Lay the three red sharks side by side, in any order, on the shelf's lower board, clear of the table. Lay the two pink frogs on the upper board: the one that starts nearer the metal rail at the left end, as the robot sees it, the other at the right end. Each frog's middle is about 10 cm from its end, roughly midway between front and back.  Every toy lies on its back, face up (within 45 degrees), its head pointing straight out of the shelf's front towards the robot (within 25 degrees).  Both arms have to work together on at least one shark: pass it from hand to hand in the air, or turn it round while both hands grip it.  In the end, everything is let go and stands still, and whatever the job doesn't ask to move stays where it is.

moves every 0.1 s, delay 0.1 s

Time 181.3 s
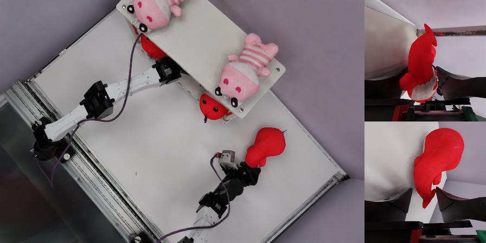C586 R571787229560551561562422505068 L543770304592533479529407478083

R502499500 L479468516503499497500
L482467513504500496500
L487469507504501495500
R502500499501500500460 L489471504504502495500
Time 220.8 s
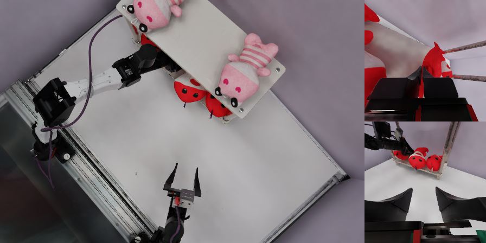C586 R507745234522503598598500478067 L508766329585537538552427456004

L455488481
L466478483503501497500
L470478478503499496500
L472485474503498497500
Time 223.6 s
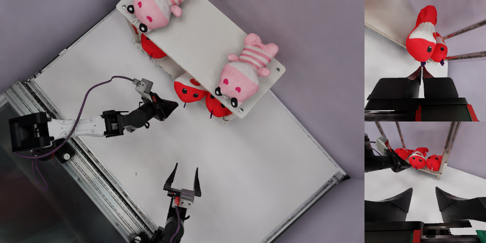C586 R507745234522503598598500478067 L498763290574533559558424470004

L494510501500499505500
L494510501499499505500
L494510501499499505500
L494510501499499505500
L494510501500499504500
L495509501500499504500
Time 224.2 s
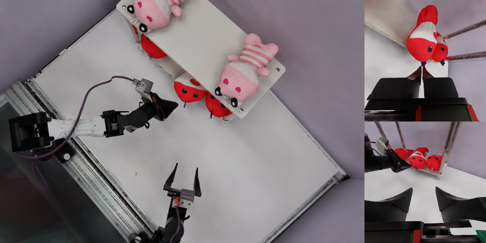C586 R507745234522503598598500478067 L497764290574534559558425470004

L495508501500499504500
L495508502500499504500
L495508502500499504500
L496507501500499503500
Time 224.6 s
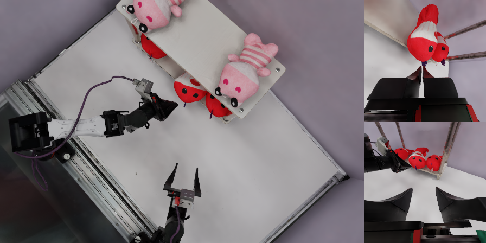C586 R507745234522503598598500478067 L497764290573534559559425470004

L496507502500499503500
L496506502500499503500
L496506502500499503500
L496506501500499503500
L496506502500499503500
L496507502500499503500
L496506501500499503500
L496506502
L496506502500499503500
L496506502
L501506506
L505506511
L509505514
L509504514
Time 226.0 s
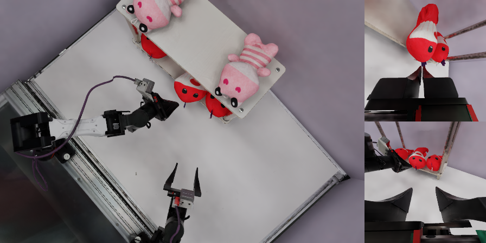C586 R507745234522503598598500478067 L500764291573534559559425470004

L507503517
L506501519
L503502515
L502503513500501503500
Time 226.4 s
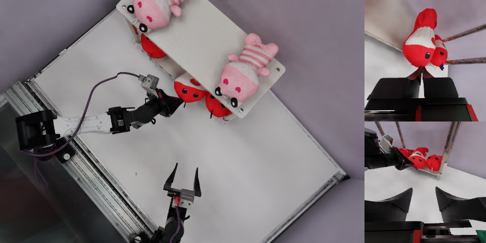C586 R507745234522503598598500478067 L503762295573534560559424471004

L501504511501501504500
L502504511501501504500
L501504511501501504500
L500504511500501503500
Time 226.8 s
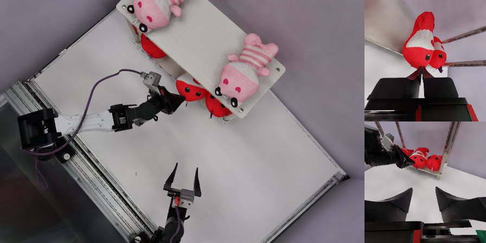C586 R507745234522503598598500478067 L505762296573534559559424471004

L499505512500501503500
L500504512500501503500
L499504511501501503500
L498505508501501504500
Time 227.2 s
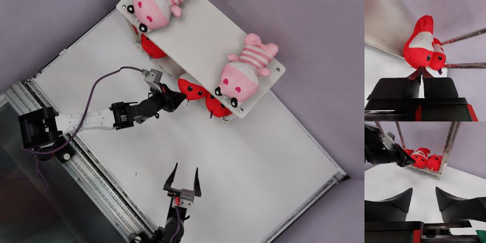C586 R507745234522503598598500478067 L506761298573534559559424471004

L497506506501501504500
L497506505500501503500
L497506505500501503500
L497506505500501503500
